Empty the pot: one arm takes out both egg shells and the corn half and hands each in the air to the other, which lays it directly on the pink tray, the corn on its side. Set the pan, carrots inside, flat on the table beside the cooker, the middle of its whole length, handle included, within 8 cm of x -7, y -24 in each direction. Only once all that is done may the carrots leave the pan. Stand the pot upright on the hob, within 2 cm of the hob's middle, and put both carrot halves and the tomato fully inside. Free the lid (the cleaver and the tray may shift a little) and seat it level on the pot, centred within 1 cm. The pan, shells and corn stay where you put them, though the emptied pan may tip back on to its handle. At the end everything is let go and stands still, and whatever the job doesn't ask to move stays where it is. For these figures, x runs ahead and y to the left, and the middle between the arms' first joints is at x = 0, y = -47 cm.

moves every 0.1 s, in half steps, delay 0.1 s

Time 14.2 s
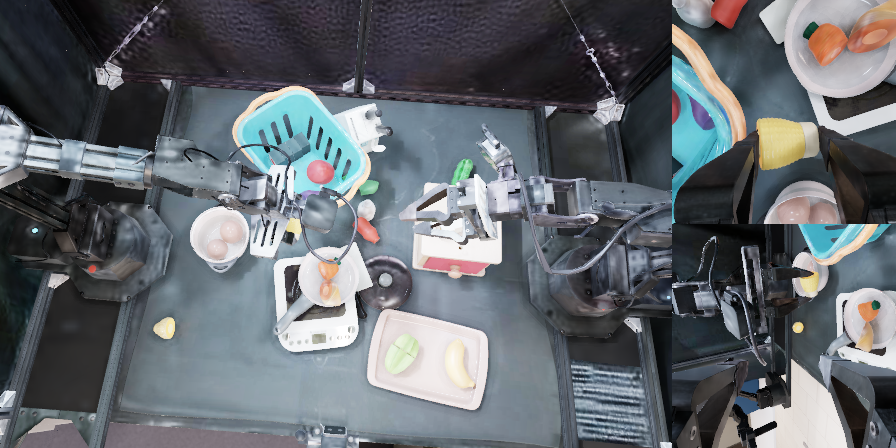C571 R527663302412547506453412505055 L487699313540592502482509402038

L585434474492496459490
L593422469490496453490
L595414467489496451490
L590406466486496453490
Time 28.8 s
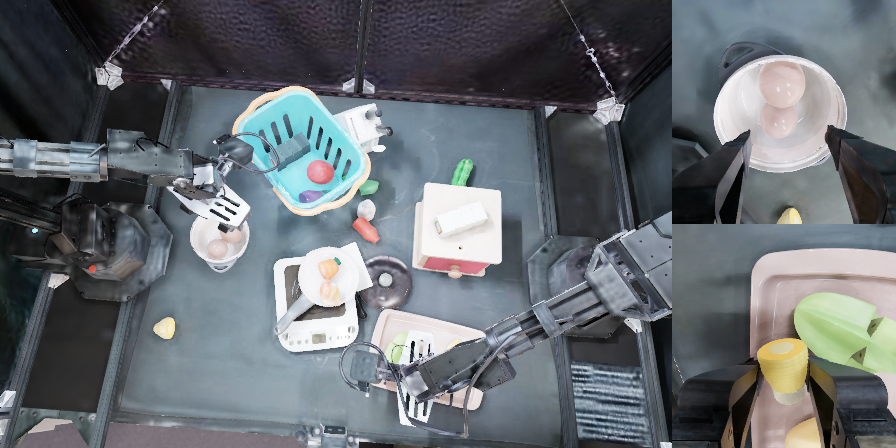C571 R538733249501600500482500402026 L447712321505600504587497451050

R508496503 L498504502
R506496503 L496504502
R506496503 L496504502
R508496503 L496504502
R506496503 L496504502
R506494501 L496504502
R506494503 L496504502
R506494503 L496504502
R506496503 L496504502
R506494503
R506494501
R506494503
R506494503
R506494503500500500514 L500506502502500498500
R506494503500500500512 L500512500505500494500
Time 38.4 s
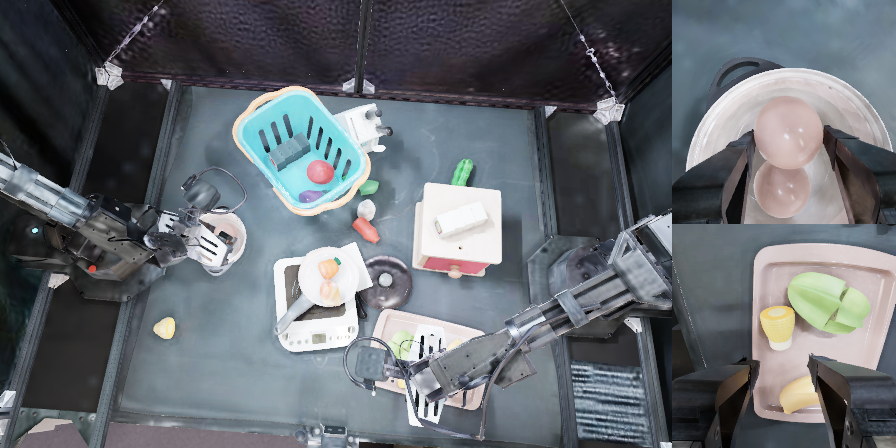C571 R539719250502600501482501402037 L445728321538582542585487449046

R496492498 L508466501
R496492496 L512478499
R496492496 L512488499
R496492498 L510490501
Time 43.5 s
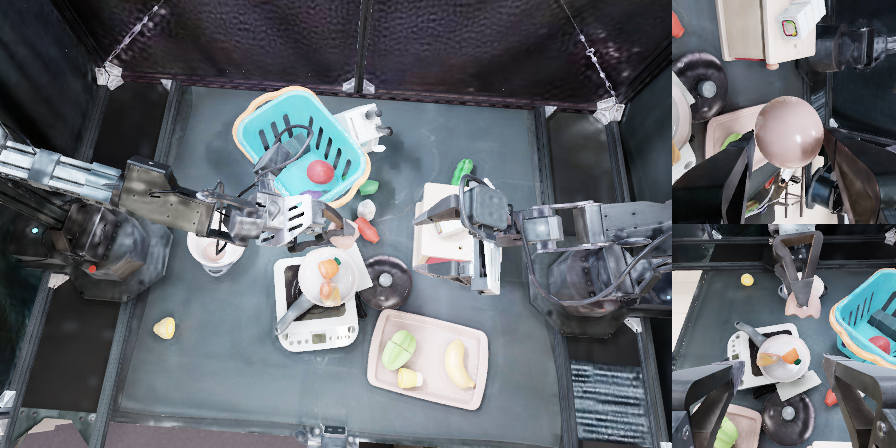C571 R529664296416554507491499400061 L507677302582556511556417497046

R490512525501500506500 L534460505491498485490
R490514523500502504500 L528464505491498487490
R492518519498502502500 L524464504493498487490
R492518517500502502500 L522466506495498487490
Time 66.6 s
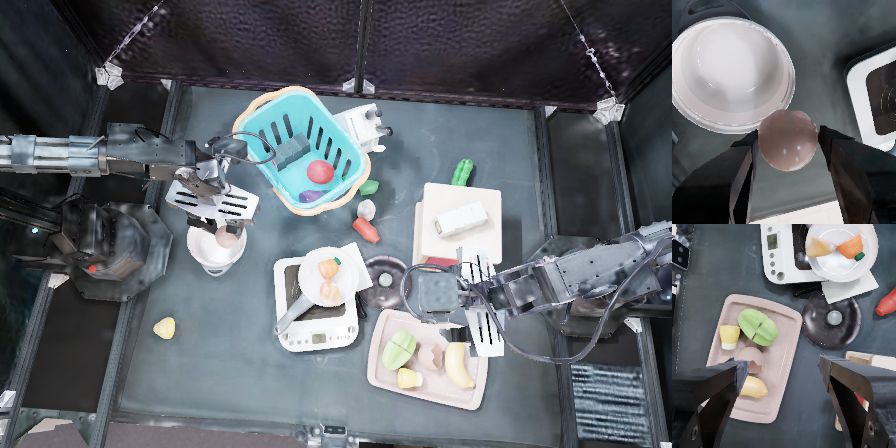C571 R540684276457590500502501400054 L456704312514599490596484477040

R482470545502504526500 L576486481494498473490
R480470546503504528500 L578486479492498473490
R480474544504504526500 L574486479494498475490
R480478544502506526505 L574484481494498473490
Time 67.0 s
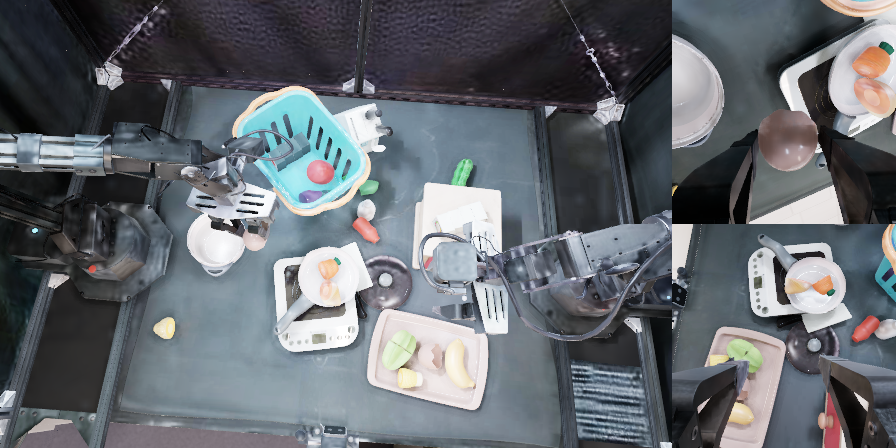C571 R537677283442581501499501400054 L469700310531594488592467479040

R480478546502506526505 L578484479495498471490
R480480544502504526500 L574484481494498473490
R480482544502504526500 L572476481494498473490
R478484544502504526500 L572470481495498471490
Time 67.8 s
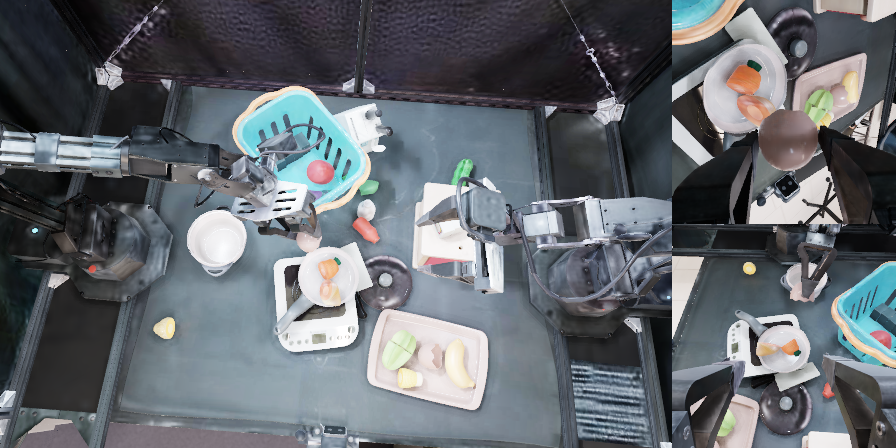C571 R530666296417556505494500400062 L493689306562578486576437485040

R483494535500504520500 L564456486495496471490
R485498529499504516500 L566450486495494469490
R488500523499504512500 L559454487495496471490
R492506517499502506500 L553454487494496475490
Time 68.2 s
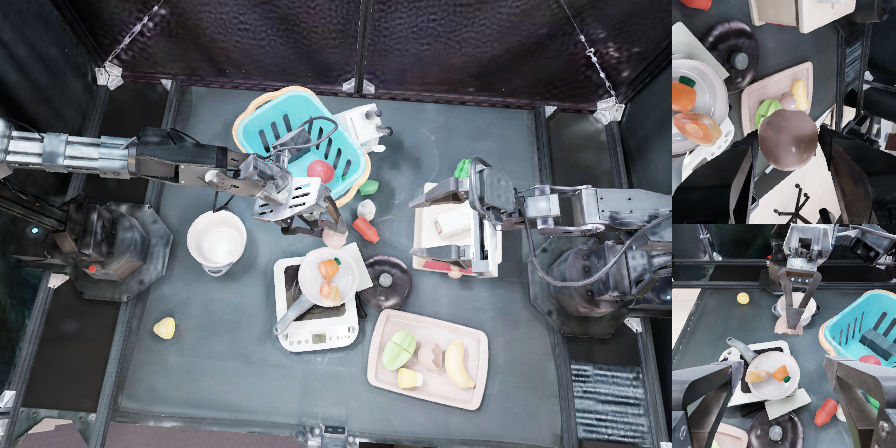C571 R527662301411546506493499400063 L504681305575565487564424489040

R495512510 L547458490494494477490
R497516506 L541462490496496480490
R498516504 L535470491496496484490
R499516506 L527478490497498488490
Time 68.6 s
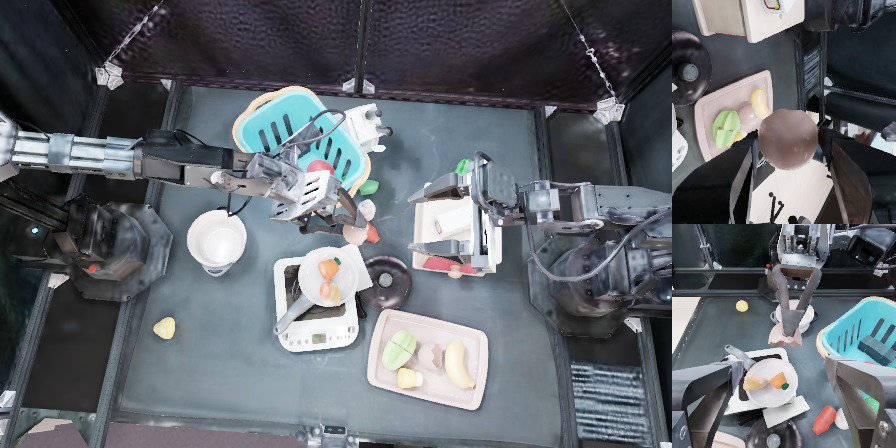C571 R527662301410544506493499400063 L511674305583555488554416492040

R499516506 L521484492497498490490
R499516506 L519486490497500492490
R497514506 L517486492497500492490
R498516504 L515488491499500494490
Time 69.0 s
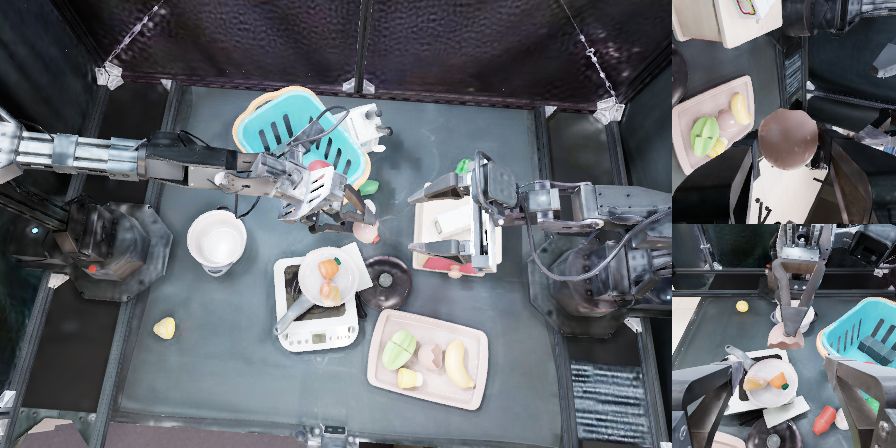C571 R527662302410544506493499400063 L514671305586550489550413494040

R498516504 L515488491499500494490
R497516506 L515486491499500494490
R497516506 L513492491499500494490
R497516506 L509494493
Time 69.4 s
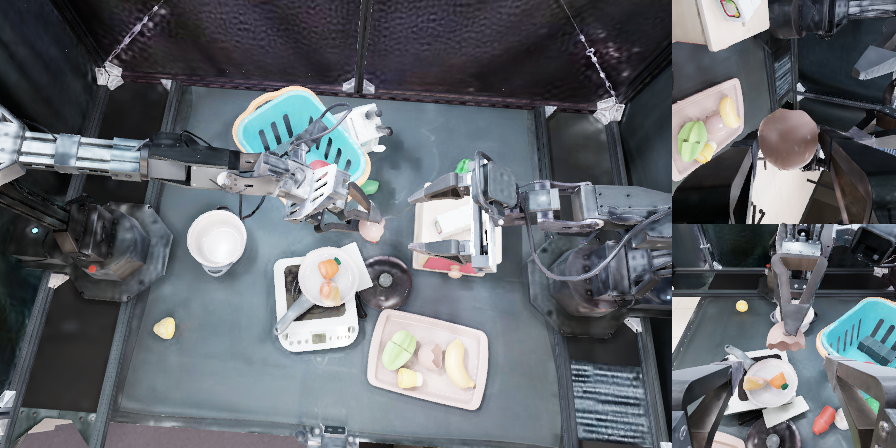C571 R527662302410544506493499400063 L516669305588547489547412495040

R497516506 L505500490
R497516506 L503502492
R497516506 L503502492
R497516506 L503502492
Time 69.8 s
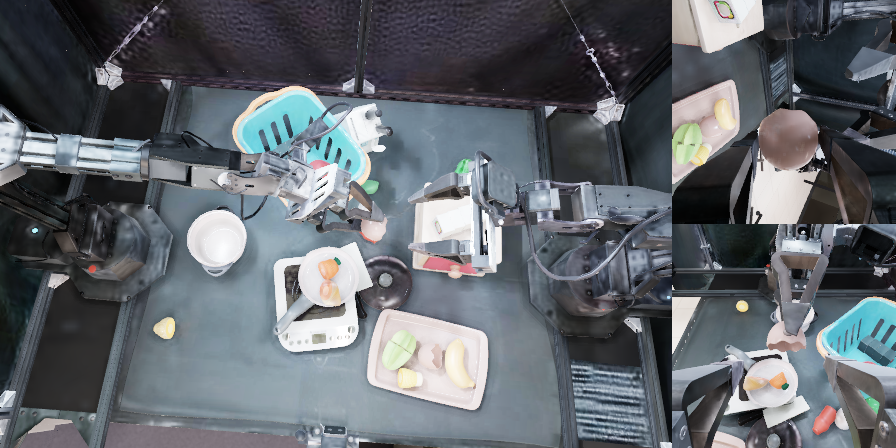C571 R527662302410544506493499400063 L516669305588546489546411495040

R497516506 L503502492
R500516504 L503502492
R500512502 L503502492
R500508502 L503502492
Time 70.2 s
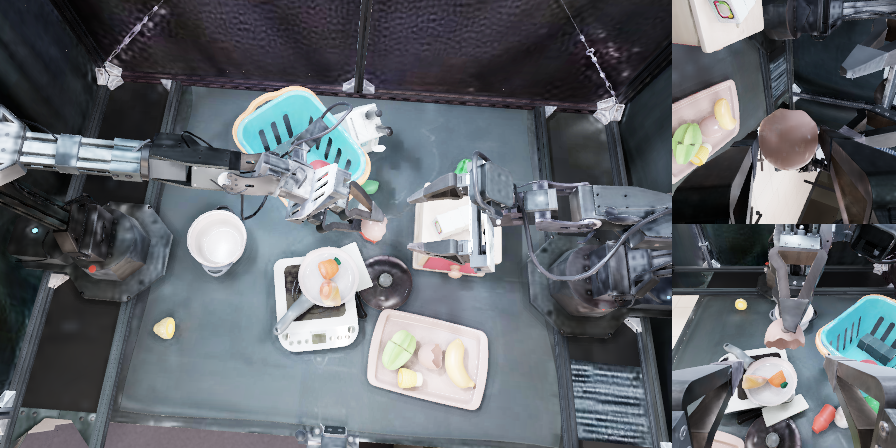C571 R527663302411545506493499400063 L516669304588546489546411495040

R498506502 L503502494
R498506502
R498506502
R500504502
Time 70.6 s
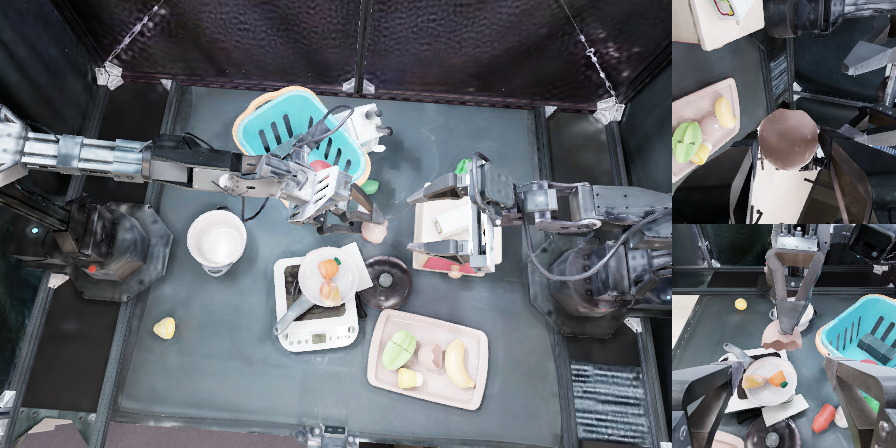C571 R527663302411545506493499400063 L517669304588546489546411495040

R500504502
R500506502
R500506502
R500506502
R500506502
R500506502
R498504502
R498504500
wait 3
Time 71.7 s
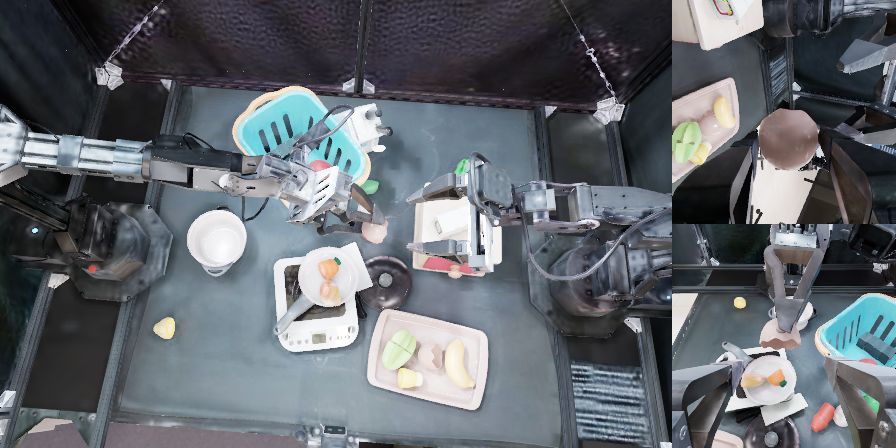C571 R527663302411545507492500400063 L517669304588546489546411495040

hold
R480510498
R462520498
R466516499
R466508497
R464502495
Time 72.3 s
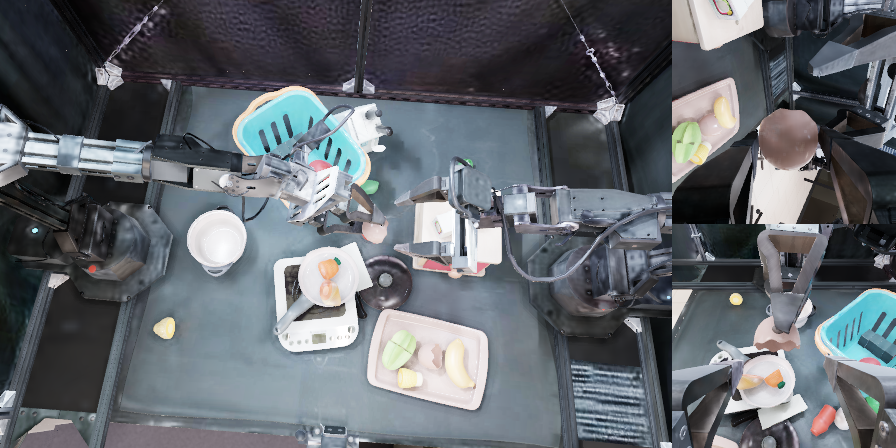C571 R522668303412547507492500400063 L517669304588546489546411495040

R464500495
R472496493
R476494494
R478492494
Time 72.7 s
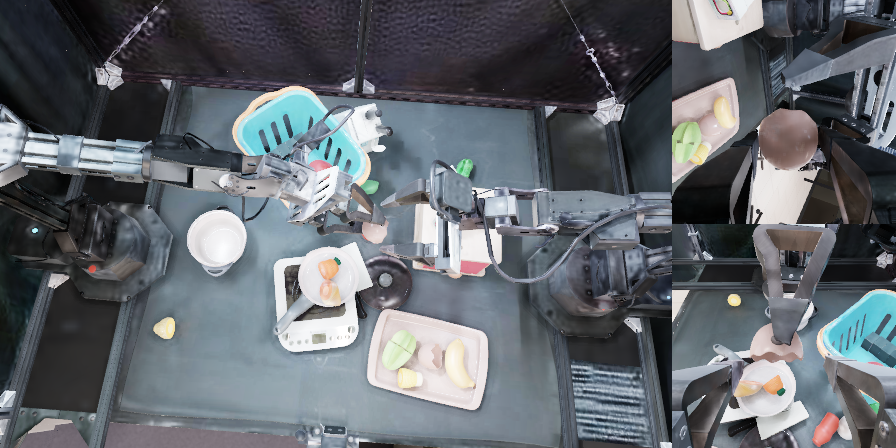C571 R517671303412547507492500400063 L517669304588546489546411495040

R478490494
R480490494
R480490494
R480490494
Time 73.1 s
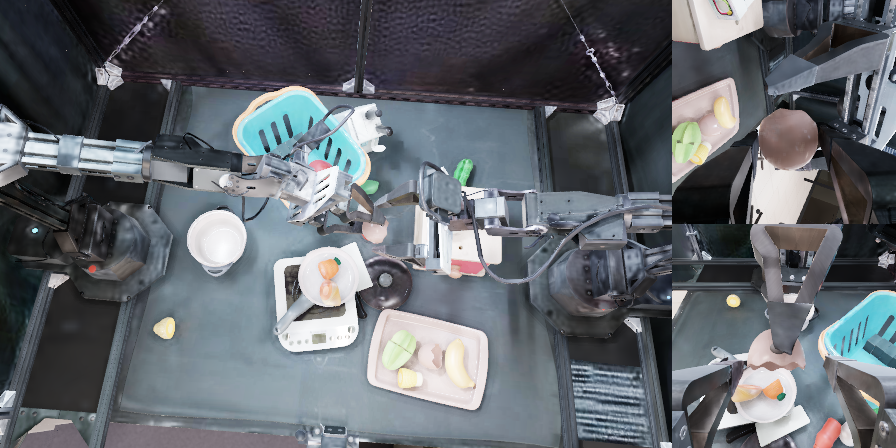C571 R515672304412547507492500400063 L517669304588546489546411495040

R486488495
R491484493
R495482493
R497484494
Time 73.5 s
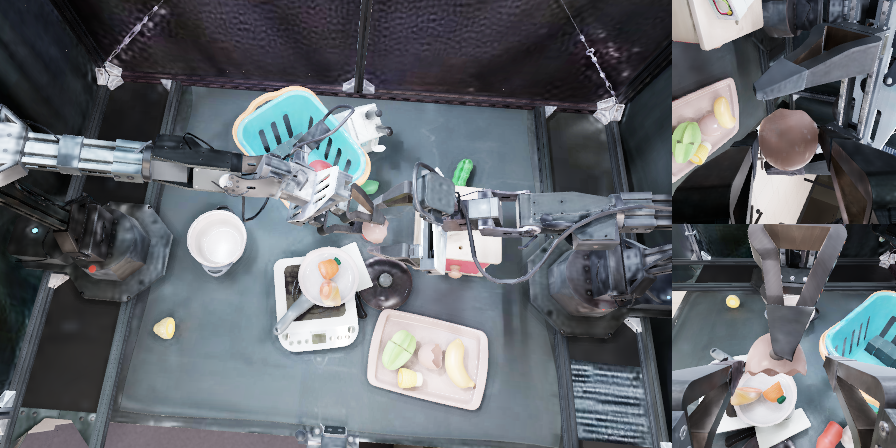C571 R513673303412547507492499400063 L517669304588546489546411495040

R497484494
R497484494
R497484494
R497484494
R496486496
R496486496
R496486496
R496488496
R496486496
R498488496
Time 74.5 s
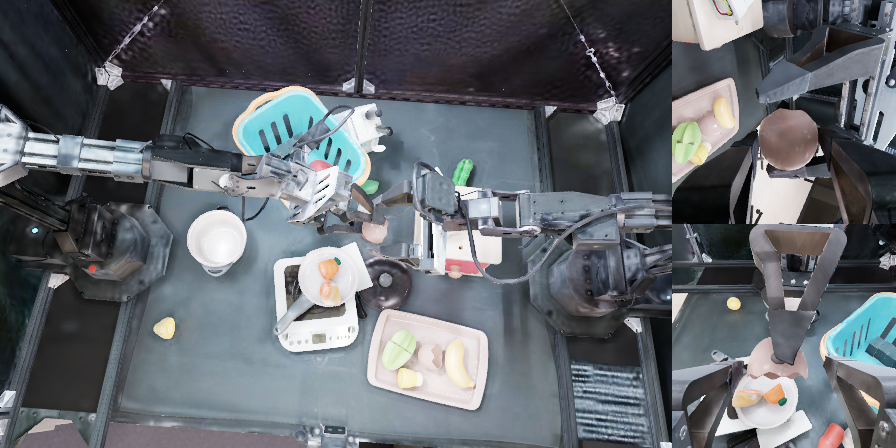C571 R513672303412546507492499400063 L517669304588546489546411495040

R498488496
R498488496
R498488496
R498488496
R498490496
R498492496
R500496498
R500494500
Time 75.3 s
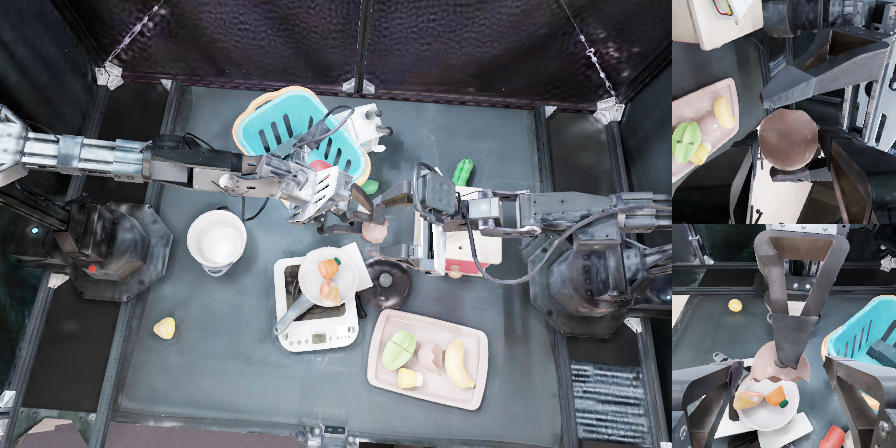C571 R513671303411546507492499400063 L517669304588546489546411495040

R500494500
R500494500
hold
R502494500500502502460
R502494502500502502460
R502492502500500502460
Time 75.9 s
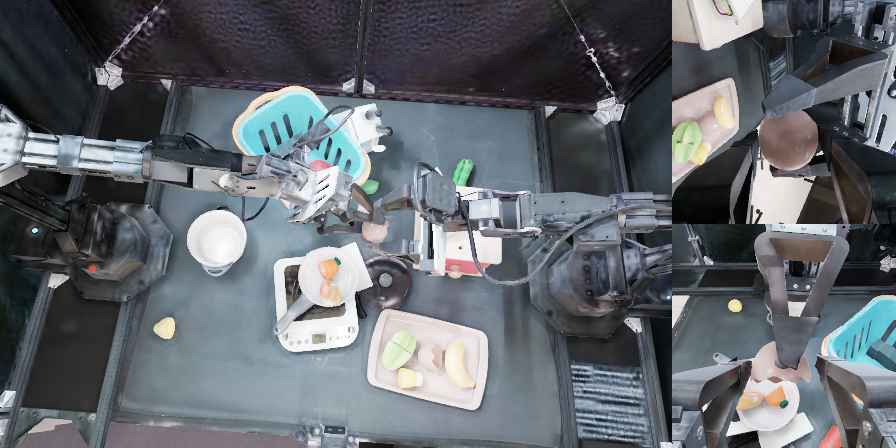C571 R513671303411545507492499400038 L517669304588546489546411495040

R502496502500500500463
R502496502500500500463
R502494504500500500463
R502496504
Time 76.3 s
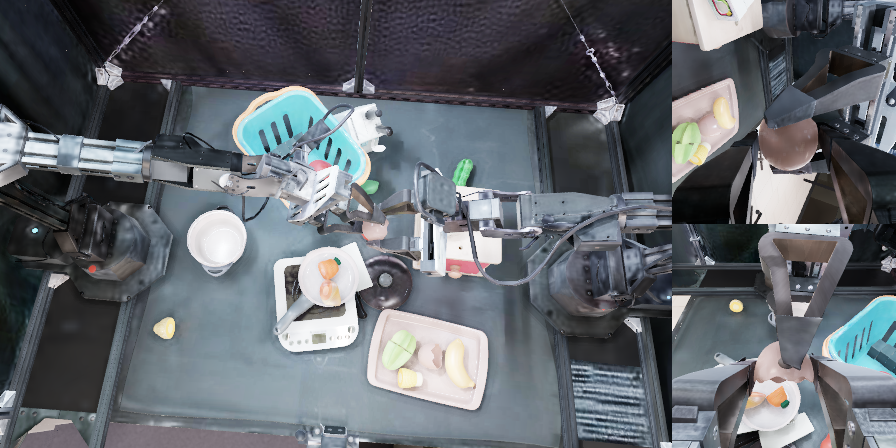C571 R513671302411546506492499400038 L517669304588546489546411495040

R502496504
R502496504 L498498498500500500514
R502496504 L498500498500500500514
R502496504 L500500498500500500512
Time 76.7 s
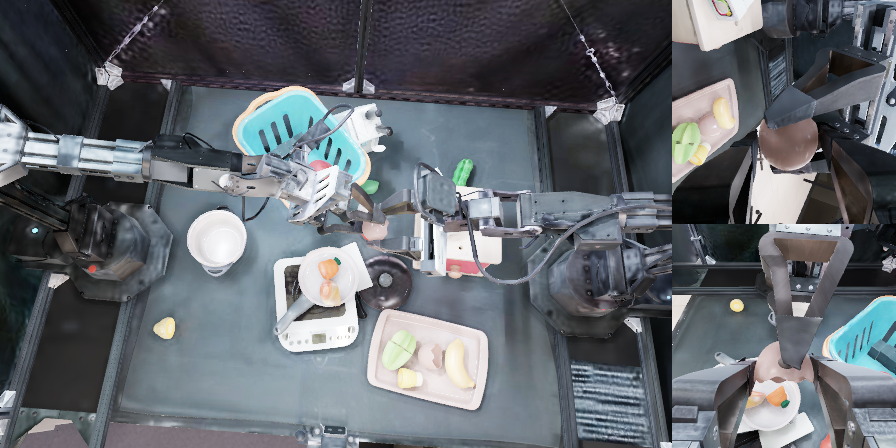C571 R513671302411546506493499400038 L517669304588546489546411494051

R502496504
R502496504 L478488504
R502496504 L455476508
R524486500 L440486502503506510500
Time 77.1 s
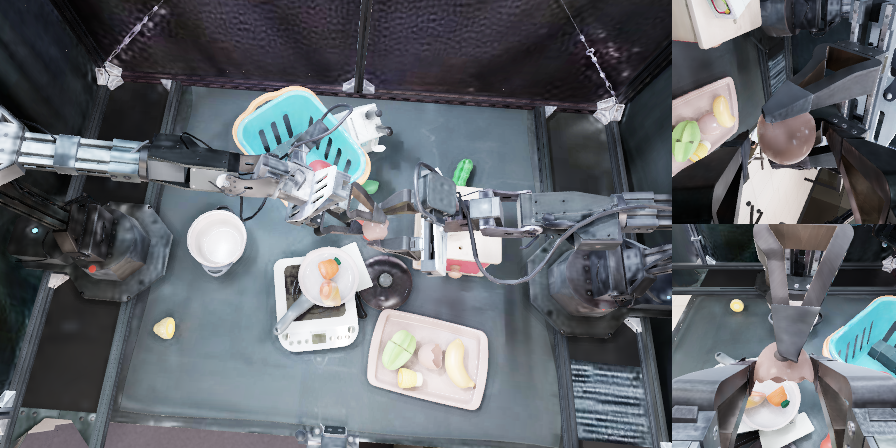C571 R513671302411546506493499400038 L514666303588545488545411494053

R549478496500502498490 L436508496508512523500
R557498473498504482490 L455538490513516533500
R553532451495504465490 L477550484515518536500
R532536459499500470490 L495534489510512523500
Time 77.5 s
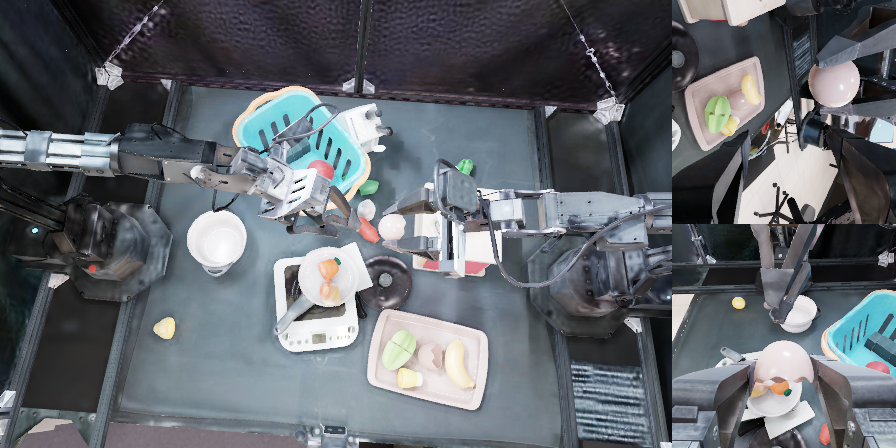C571 R521670298416553506490496401038 L505669301579559484557420483053

R524532460501500470490 L499534484510514523494
R524536458499504464490 L500540480514518527494
R517532463499502472490 L500530482510514521500
R520534458499502470490 L500532482512514521500
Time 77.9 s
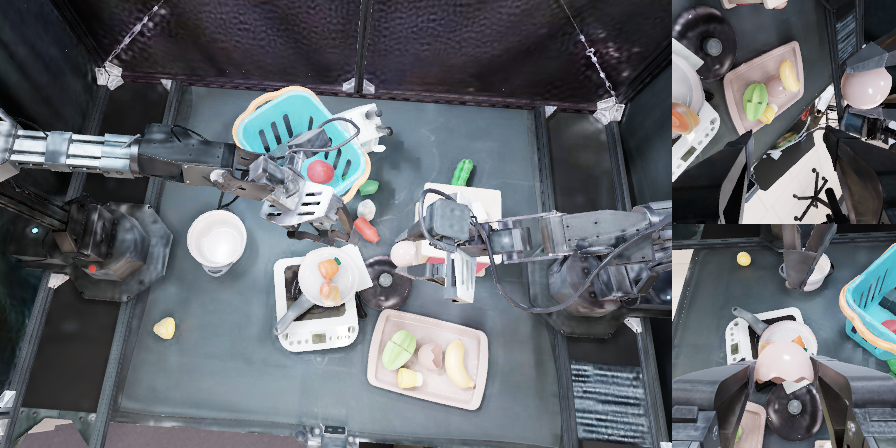C571 R525675290427568506490498401038 L505676298567571481566430472047

R522542456497504466490 L500536480514516525500
R520534462499502472490 L499530484510514521500
R520536458499502472490 L497530486510514521495
R524544454497504468490 L495532487512514523495
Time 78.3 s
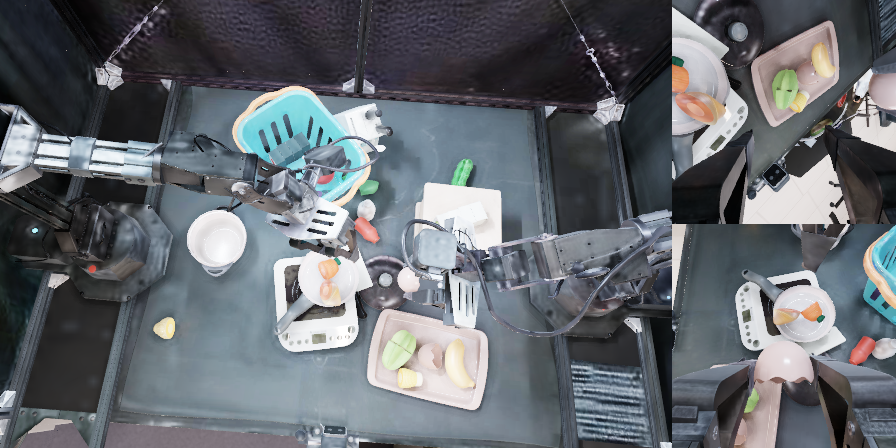C571 R528681283439579506488498401038 L505682295556581481572442462045

R524542456499502470490 L497528488510514521500
R525542452497502470490 L493526487510514521500
R527546452497504470490 L491526493512512523500
R529550452497504470490 L490526495512512521500
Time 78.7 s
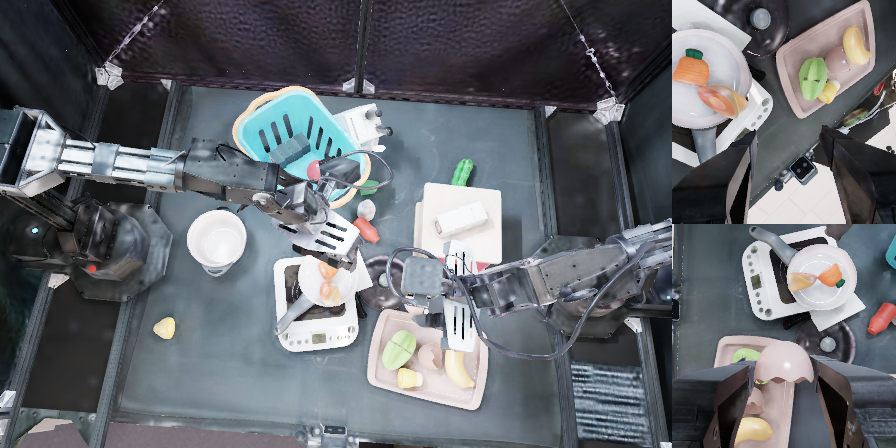C571 R533689275455589504486498401038 L503687293542589483575455452043

R531552449499502472490 L488524495512512521500
R533554449499504472490 L488522497512512521500
R535558447499504470490 L488520499512512523500
R525542464500502478490 L492512499509508515500
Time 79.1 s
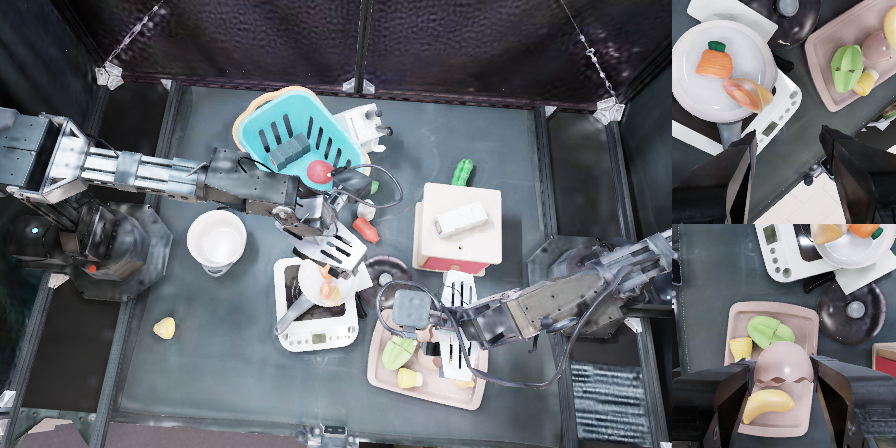C571 R538698265471596503485498401038 L501692292528595487576470442043

R525542466500502480490 L490512501509506515500
R528546460498504480490 L488512501510508517500
R535556453498502476490 L486516501512510521500
R527540464500502482490 L488510501508506517500
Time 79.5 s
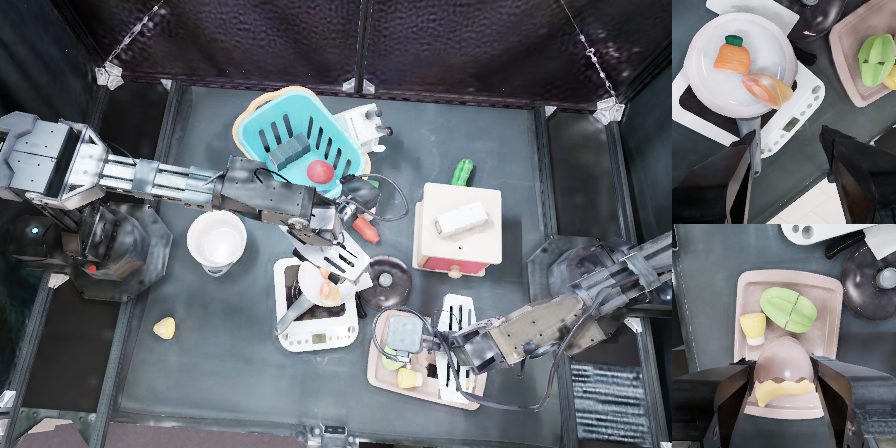C571 R543706257483599501484499401038 L499695292517598492575482437043

R525544464500502482490 L488516503508506517500
R528550462500504480490 L487526505510508519500
R532558455498502478490 L484534504512510521500
R528562462500502482490 L488544503511506515500
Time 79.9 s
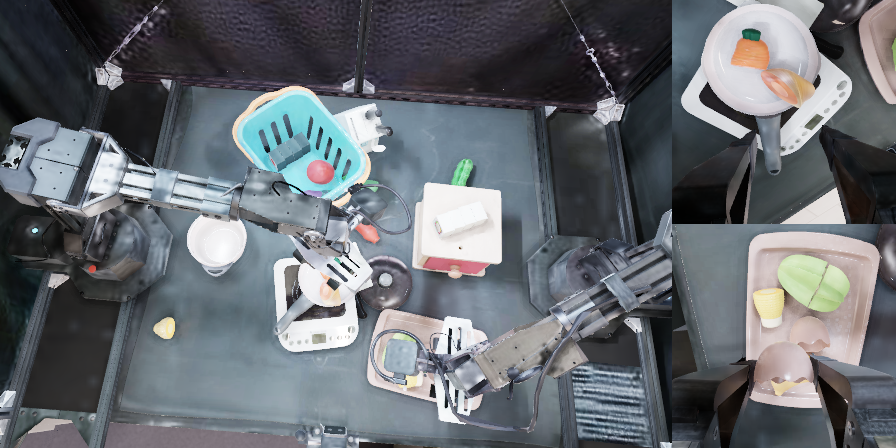C571 R547715250495600501483500401038 L497700292506600497573494432043

R520560476499502488490 L494546501505502509500
R513546487501502492490 L496540502
R512542497501502494490 L491528505
R514540503 L491514505
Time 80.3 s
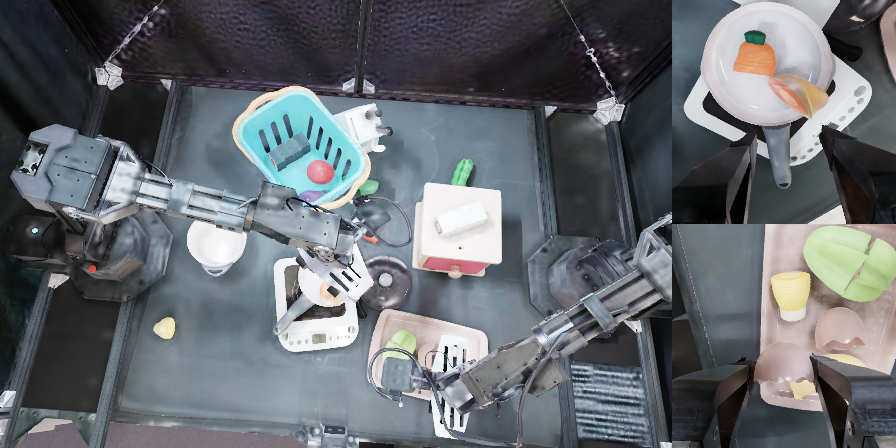C571 R548723246499600499483499401038 L497706292503600499572497430043

R513538507 L492508503
R513530509 L492506503
R513524509 L491506505
R511524509 L491506505
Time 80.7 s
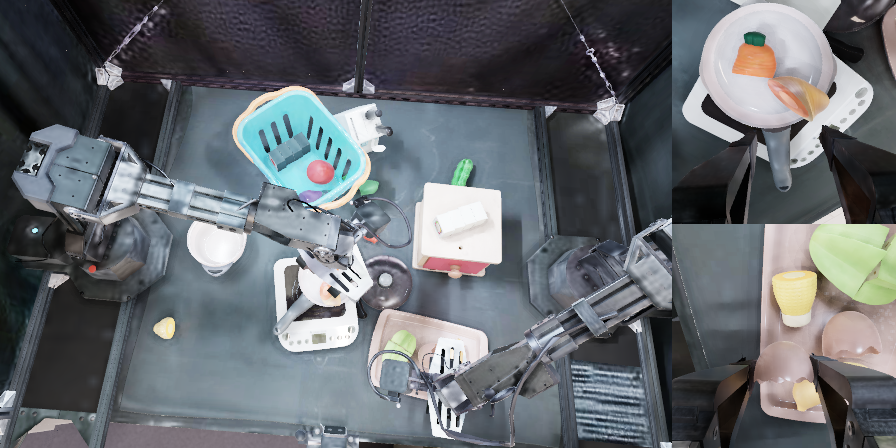C571 R548727245499600499483498402038 L497706292503600499572497430043

R511524509 L491506505
R513524509 L491506505
R513522509 L491506505
R513520509 L490504503
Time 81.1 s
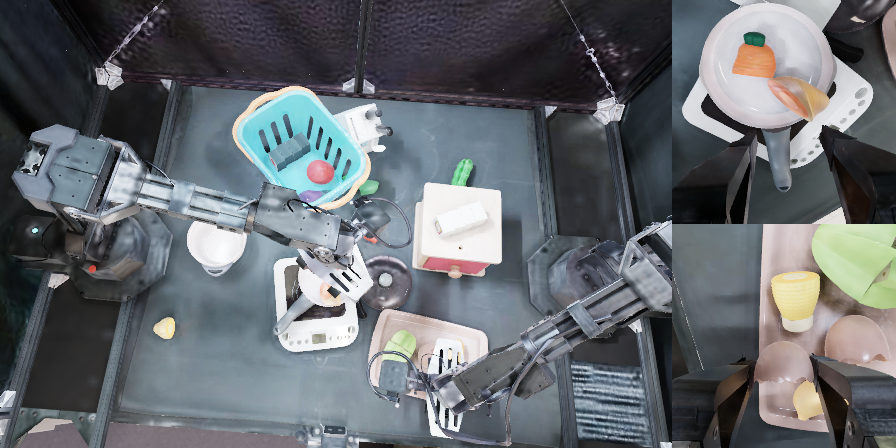C571 R548730245499600499483498402038 L497707292503600499572498430043

R511514509 L494502503
R511510509 L496500502
R513508509 L496500504
R513506509
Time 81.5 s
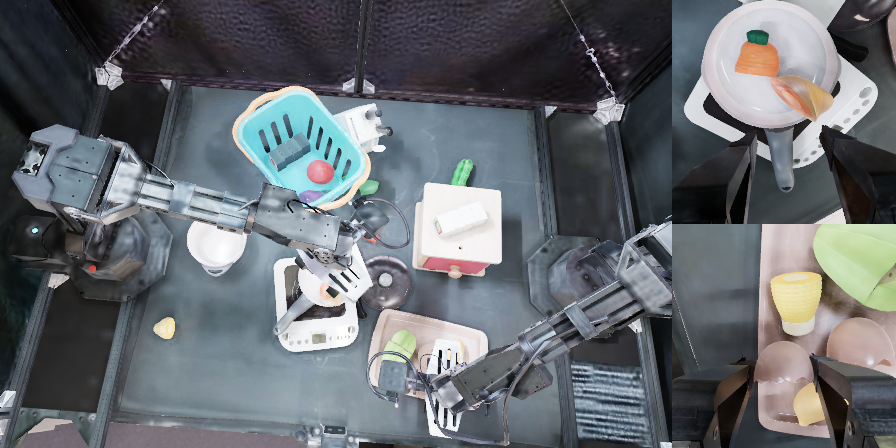C571 R548731245499600499483498402038 L496708292502600500572499430043

R513506509
R513506509
R513506509
R513506509
R513506509
R509502507 L500496500
R506500505 L500496500
R504500502
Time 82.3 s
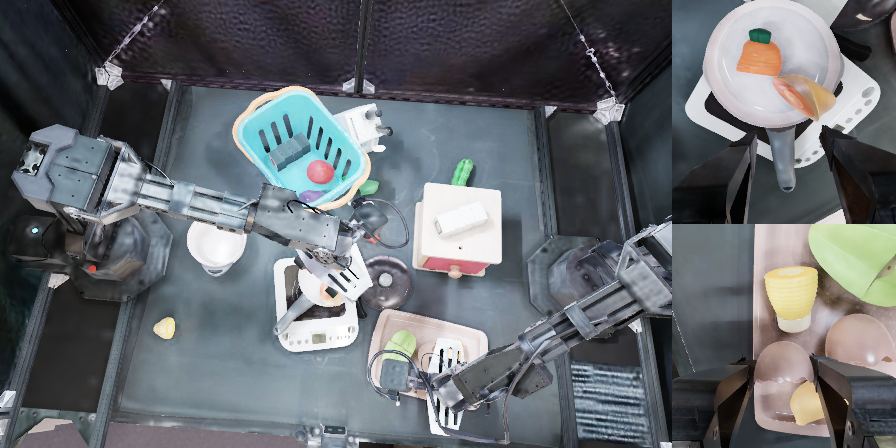C571 R549732246501600499482500402038 L496707292502600500572499431043

R504500502
R504500502
R504500502
R504500502
R504500502
R504500502
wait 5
R500498500500500500514 L483506484
R500498500500500500512 L467514471500496500500
R500498500500500500510 L450524453
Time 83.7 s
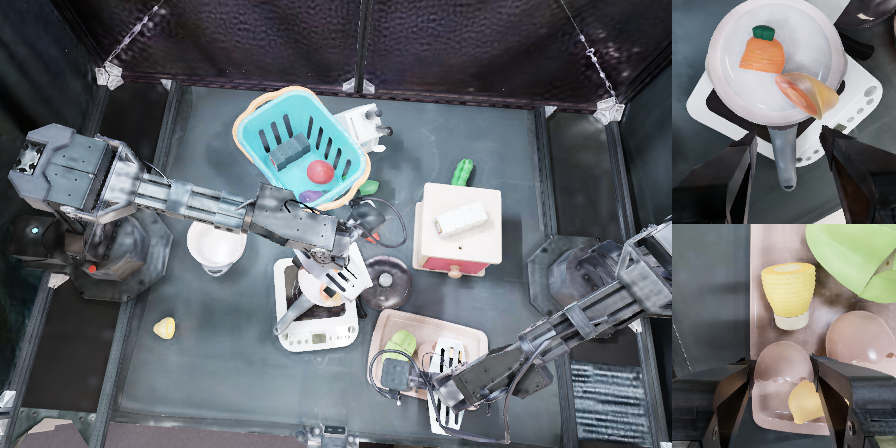C571 R550732246501600500482500402048 L494708291502600500574499432043

L445530445500498500500
L450530451
R498480500 L467540469502498500500
R498462500 L480550482
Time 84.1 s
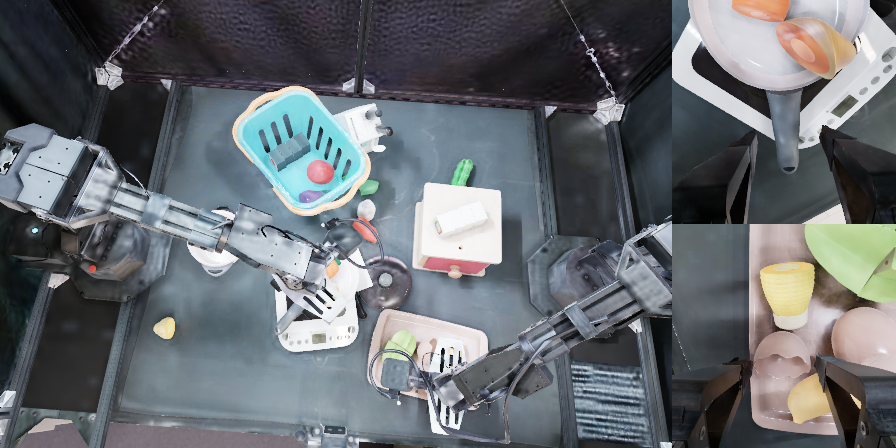C571 R550732247502600500482501402048 L485713282502600500575499433043

R498444496 L489556491
R497436492 L494554495
R509440487 L496540498
R517450486 L496526498
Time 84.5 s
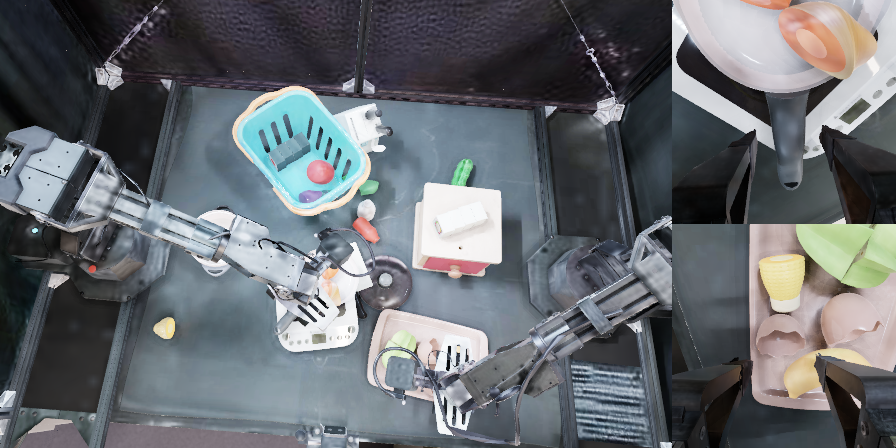C571 R552723247503600501482501402048 L484720282503600500575498434043

R518460484 L498514498
R511470487 L498512498
R511478489 L498512498500500504460
R509480491 L498512498500500504460
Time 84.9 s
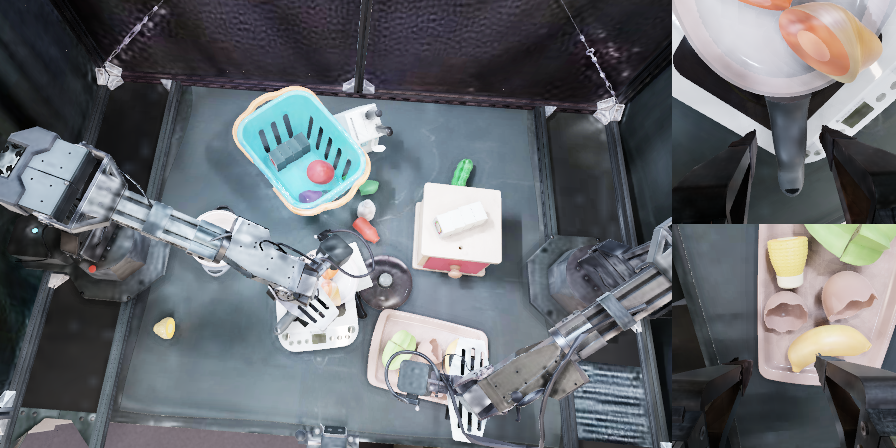C571 R555718245502600501482501402048 L484721282503600500575498434029

R509484491 L498512498500500504471
R509484491 L498510496500502502477
R511486493 L498510496500502502477
R509486493 L498510498500500502477
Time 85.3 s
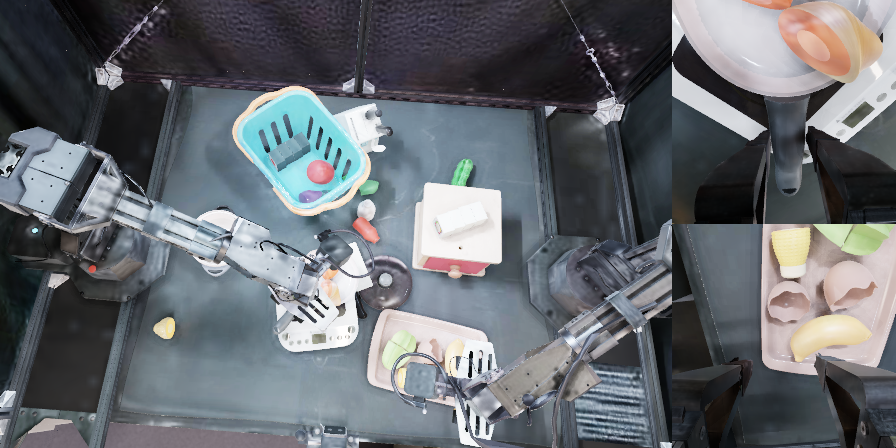C571 R557716244501600500482501402048 L484721282503600500575498434024

R507488495 L498510498
R502494496 L498510498
L496510498
L496510498
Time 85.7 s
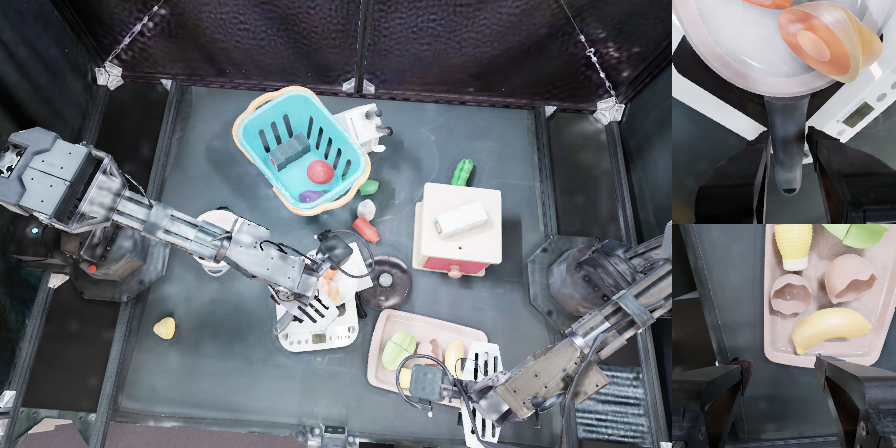C571 R558714243501600500482500402048 L484721282503600500575498434024

L498510498
L498510498
L498510498
L498510498
L498510498
L498510498
L498508498
L498510498
L498508498
L498506498
L498508500
L498508500
R500474502 L496486500502504502490
R502450504500500502500 L492464499502506502490
R506434523501496512500 L482462498500516502490
R508434539500494518500 L482462498498524498490
R513436551500492522500 L480468496498526496490
